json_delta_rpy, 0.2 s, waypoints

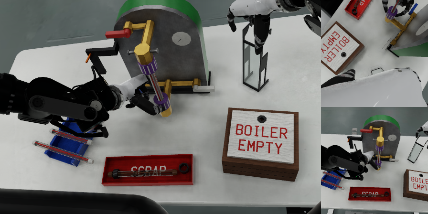R 490 -221 227, -14 32 -94, 81 58 7, 66, tips -43 110 191, -40 190 203, -49 122 152, -69 128 142, -89 134 133. L 439 -13 79, 14 -68 -72, 97 25 -5, 36, tips 37 93 198, 40 163 210, 44 111 154, 66 116 149, 87 119 142. Camera 6 -209 714, 53 25 -81, 13 -97 -22

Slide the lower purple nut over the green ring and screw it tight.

{"right": {"position": {"x": 9.2, "y": -7.1, "z": 3.7}, "rotation": {"roll": -2.4, "pitch": -0.7, "yaw": 2.6}, "grip": 0.75, "thumb": {"thumb_x": 0.0, "thumb_y": 0.1, "thumb_z": 0.0}, "index": {"index_x": 0.0, "index_y": -0.1, "index_z": 0.0}, "middle": {"middle_x": 0.1, "middle_y": 0.0, "middle_z": -0.1}}, "left": {"position": {"x": 0.3, "y": -0.3, "z": -0.1}, "grip": 0.21}}
